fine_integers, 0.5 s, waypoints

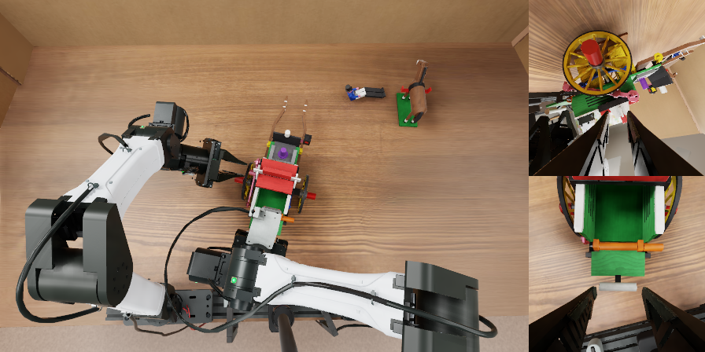R 141 31 106, 45 -12 -88, -24 -97 1, 61. L 298 80 141, -2 -86 -50, 90 -23 36, 25. Camera 59 26 791, 32 0 -95, -2 -100 0
14071,3086,10606,29652,-3664,7356,6114,29825,7973,14053,18457,11550,-6888,2518

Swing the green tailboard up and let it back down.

14740,3022,9456,29670,-3666,7426,6154,29822,7973,14051,18477,11533,-6878,2538
